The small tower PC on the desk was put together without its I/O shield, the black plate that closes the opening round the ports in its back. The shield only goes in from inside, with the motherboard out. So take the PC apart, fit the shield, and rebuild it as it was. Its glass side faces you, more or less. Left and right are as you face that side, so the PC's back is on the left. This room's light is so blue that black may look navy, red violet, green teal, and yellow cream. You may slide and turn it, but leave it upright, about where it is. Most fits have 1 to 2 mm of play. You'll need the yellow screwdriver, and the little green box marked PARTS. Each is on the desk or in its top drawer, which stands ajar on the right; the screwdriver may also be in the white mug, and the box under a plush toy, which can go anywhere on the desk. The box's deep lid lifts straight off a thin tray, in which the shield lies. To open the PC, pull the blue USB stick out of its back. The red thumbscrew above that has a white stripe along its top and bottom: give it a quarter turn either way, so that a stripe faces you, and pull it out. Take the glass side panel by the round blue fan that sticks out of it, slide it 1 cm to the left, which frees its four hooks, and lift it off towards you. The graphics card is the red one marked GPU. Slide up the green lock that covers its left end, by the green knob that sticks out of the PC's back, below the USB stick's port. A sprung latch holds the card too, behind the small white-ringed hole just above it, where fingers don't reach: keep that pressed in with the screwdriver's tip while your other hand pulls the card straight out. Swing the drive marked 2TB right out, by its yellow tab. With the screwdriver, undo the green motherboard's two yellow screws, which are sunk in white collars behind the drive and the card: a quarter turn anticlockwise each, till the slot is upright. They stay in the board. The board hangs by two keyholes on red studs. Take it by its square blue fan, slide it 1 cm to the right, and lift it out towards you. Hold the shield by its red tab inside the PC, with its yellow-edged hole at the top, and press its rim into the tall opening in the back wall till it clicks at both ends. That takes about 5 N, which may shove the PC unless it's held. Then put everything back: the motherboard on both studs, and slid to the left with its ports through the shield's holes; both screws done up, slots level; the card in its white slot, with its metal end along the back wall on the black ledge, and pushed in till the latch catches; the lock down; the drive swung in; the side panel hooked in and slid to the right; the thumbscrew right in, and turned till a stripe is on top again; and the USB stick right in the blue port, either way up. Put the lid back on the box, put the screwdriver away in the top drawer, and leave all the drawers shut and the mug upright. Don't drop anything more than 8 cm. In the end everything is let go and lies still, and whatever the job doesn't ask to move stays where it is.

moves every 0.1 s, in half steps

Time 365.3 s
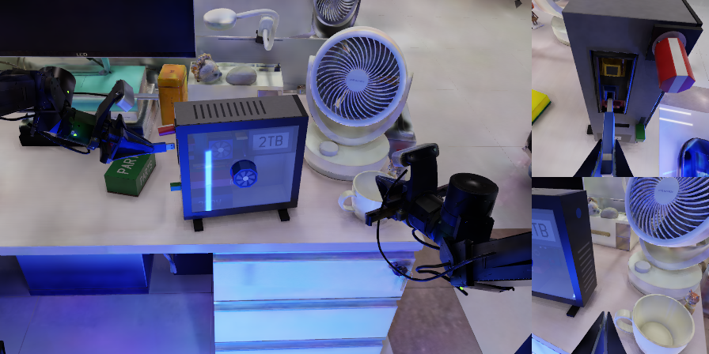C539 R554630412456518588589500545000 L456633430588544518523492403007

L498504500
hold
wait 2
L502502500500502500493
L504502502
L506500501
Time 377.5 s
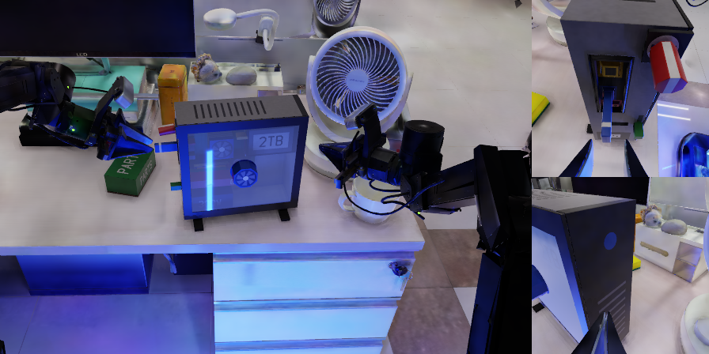C539 R532631435421516559560502580000 L455631430588546514520493402023

R529496513502512496500 L478498496
R530496515502512496500 L482500496
R523498512500510498500 L482500496
R513500509500506500500 L482500496
R504498504 L486502495
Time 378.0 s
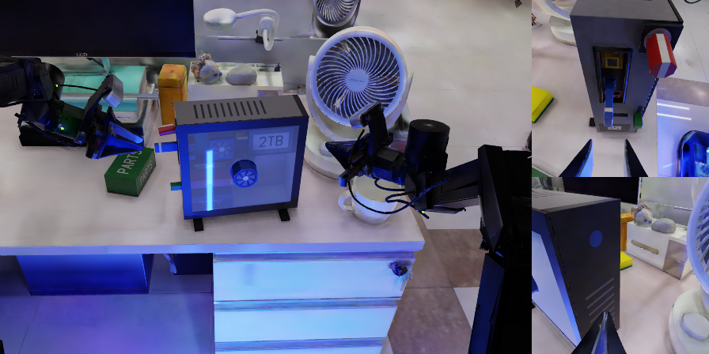C539 R535631436424517563564501577000 L451631429588546515520493402023

R504498504 L492502497
R502498502 L494502499
L496504500
L496504500
L496504500
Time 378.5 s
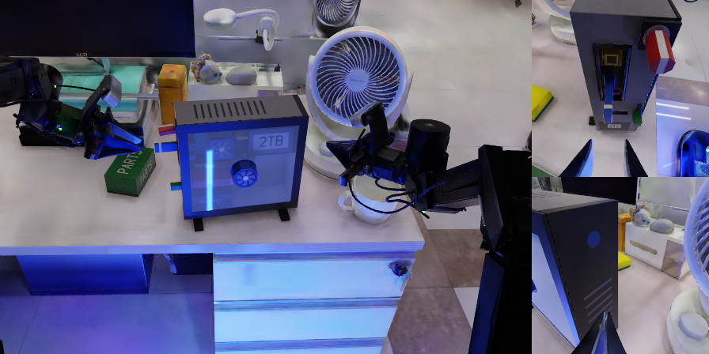C539 R535631436424516563564500577000 L451631429588546514520493402023

hold
hold
hold
hold
hold
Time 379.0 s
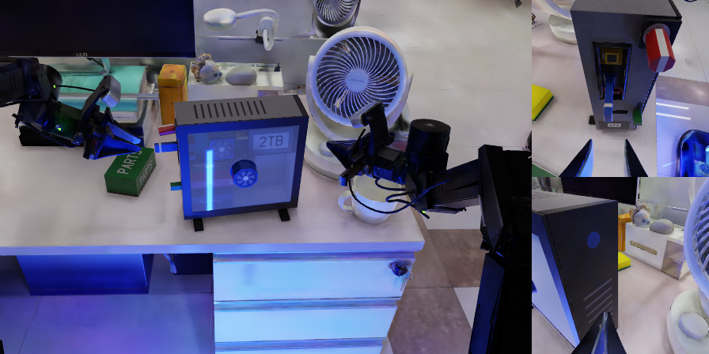C539 R535631436424516563564500577000 L451631429588546514520493402023

hold
hold
hold
hold
hold
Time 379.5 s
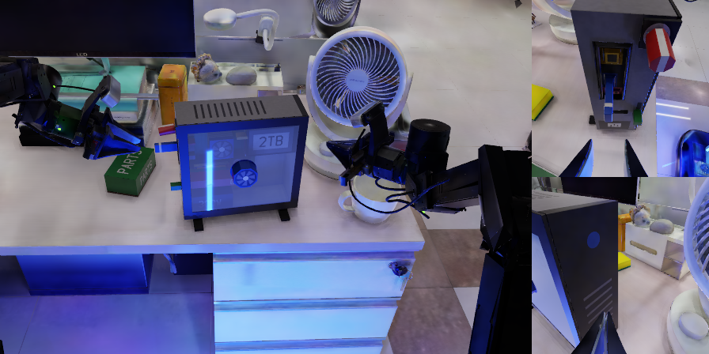C539 R535631436424516563564500577000 L451631429588546514520493402023

hold
hold
hold
hold
hold
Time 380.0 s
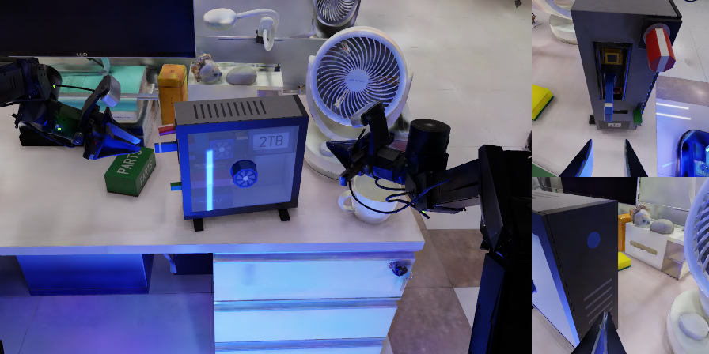C539 R535631436424516563564500577000 L451631429588546514520493402023

done
